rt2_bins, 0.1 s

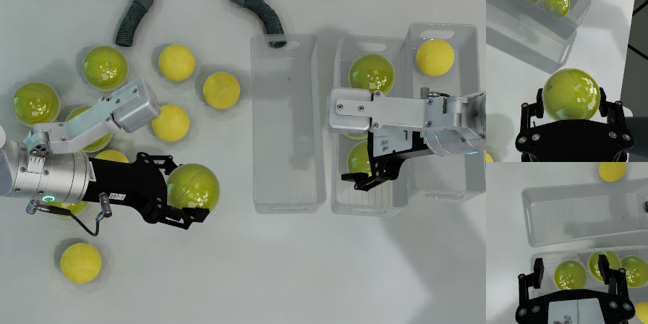R 535 -136 149, 14 51 -85, 99 -7 12, 69. L 479 71 153, 2 -80 -60, -86 -33 40, 62. Camera 304 -2 867, 28 1 -96, -1 -100 -1

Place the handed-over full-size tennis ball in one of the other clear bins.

0 126 139 134 139 118 142 0 134 121 129 124 131 128 76
